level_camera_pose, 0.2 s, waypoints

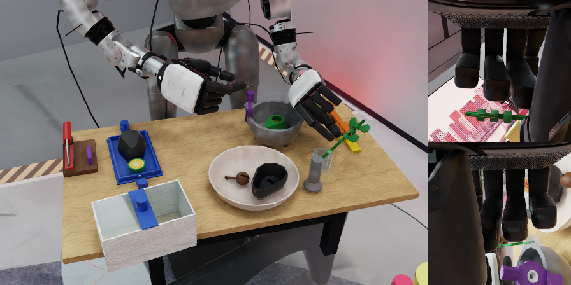R 48 534 903, 89 13 43, 44 -2 -90, 33, tips 5 91 209, -10 171 199, -14 78 131, -32 79 122, -51 87 115. L 267 622 826, 35 73 -59, 48 40 78, 32, tips -56 -94 195, -71 -172 185, -50 -79 119, -66 -78 108, -83 -83 96. Camera 874, 0 62 79, 100 0 0
R512633476589513543544498410033t500500500i500500500m500500500r500500500l500500500 L567656456535573441548540578032t500500500i500500500m500500500r500500500l500500500

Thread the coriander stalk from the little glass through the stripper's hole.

R513634479591513540540501409035 L568655455536571439548542577040i500501500
